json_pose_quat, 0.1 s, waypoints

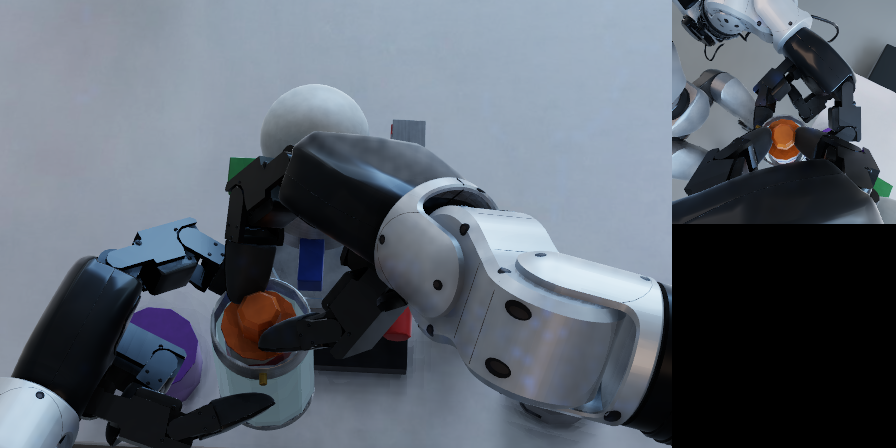R 277 38 237, -35 54 -76, 85 52 -2, 18, tips -13 63 126, -14 90 123, -50 35 57. L 277 46 201, 5 -97 -26, 100 5 -2, 51, tips 9 49 127, 11 110 134, 44 38 56. Camera 4 -1 863, 46 1 -89, 2 -100 0
{"right": {"position": [0.277, 0.038, 0.237], "rotation": [0.306, -0.462, -0.818, -0.158], "gripper": 0.018, "thumb": [-0.013, 0.063, 0.126], "index": [-0.014, 0.090, 0.123], "middle": [-0.050, 0.035, 0.057]}, "left": {"position": [0.277, 0.046, 0.201], "rotation": [0.438, 0.542, 0.578, -0.424], "gripper": 0.051, "thumb": [0.009, 0.049, 0.127], "index": [0.011, 0.110, 0.134], "middle": [0.044, 0.038, 0.056]}}

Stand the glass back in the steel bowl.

{"right": {"rotation": [0.307, -0.461, -0.818, -0.156], "gripper": 0.010}, "left": {"position": [0.276, 0.046, 0.201], "gripper": 0.006}}
